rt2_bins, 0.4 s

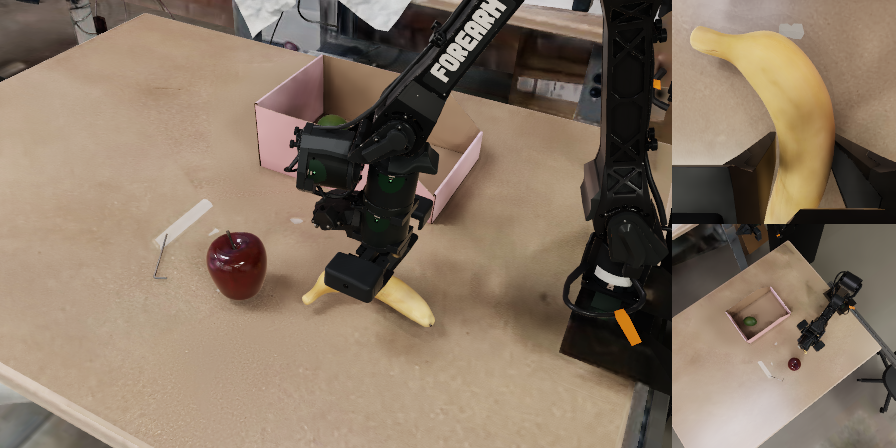R 255 85 27, 7 1 -100, 3 -100 -1, 34. Camera 9 638 607, 38 -68 -63, -87 -49 2

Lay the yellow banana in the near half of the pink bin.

0 128 125 182 127 129 160 191
